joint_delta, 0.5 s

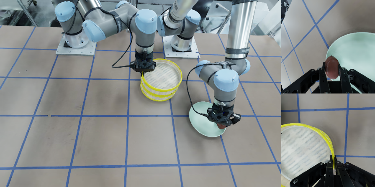R joints 127 -74 107 -124 -90 37, 357 72 118, 0 3 -100, 1 -100 -3, 8. L joints -77 -117 -116 -15 109 50, 607 474 54, 25 40 -88, -47 -75 -47, 37. Camera 815 16 708, -50 6 -87, 2 100 6

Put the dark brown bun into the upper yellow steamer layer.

R500500500501500500493 L497518500484501497499
